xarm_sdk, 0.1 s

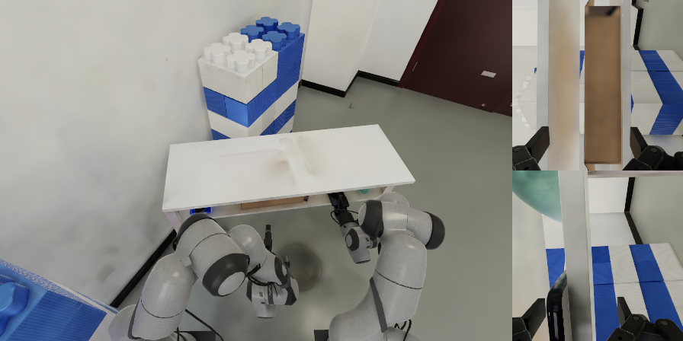R 672 -407 586, 99 13 -2, -3 4 -100, 80. L 456 -36 649, 100 -7 0, 0 0 -100, 88. Camera -54 8 1706, 63 1 -78, -1 -100 -1
right.set_servo_cartesian([671.7, -406.6, 585.6, -91.2, 2.2, -82.7])
right.set_gripper_position(766)
left.set_servo_cartesian([456.4, -36.1, 648.9, -90.2, 0.2, -93.9])
left.set_gripper_position(845)

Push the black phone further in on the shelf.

right.set_servo_cartesian([685.4, -401.3, 587.2, -89.8, 0.4, -81.9])
left.set_servo_cartesian([456.5, -36.2, 648.8, -90.3, 0.1, -93.9])
left.set_gripper_position(850)
